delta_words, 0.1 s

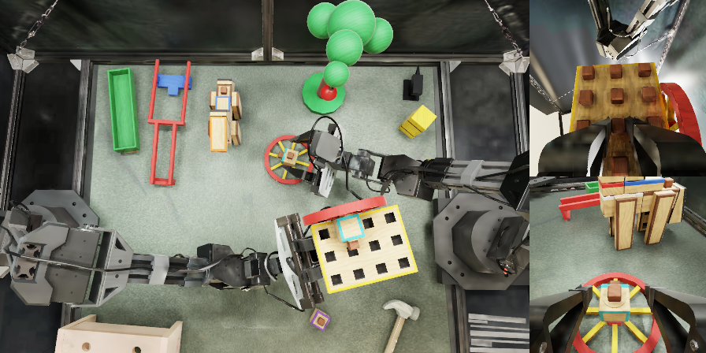R 52 811 169, -83 50 25, 29 -1 96, 54. L 118 560 -30, 72 -66 22, -28 1 96, 12. Camera 861, 0 99 15, 100 0 0

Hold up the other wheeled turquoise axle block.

R right 2 down 11 near 2 tipright 1 close 1 L right 0 close 12
